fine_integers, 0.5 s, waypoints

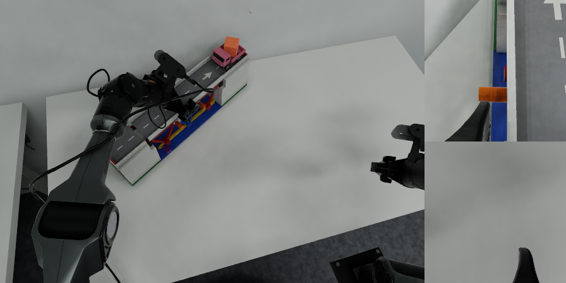R 206 -395 126, 37 -17 -91, -42 -91 0, 44. L 529 19 120, 35 -56 -75, -85 -52 -1, 96. Camera 98 54 740, 41 -11 -90, -26 -97 0
20579,-39483,12558,29164,-6380,6166,4371,52896,1942,12008,23143,-13022,8813,9578

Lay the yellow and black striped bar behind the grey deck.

20587,-39477,12576,29165,-6383,6175,4422,52979,2186,18329,23211,-12902,8938,9610
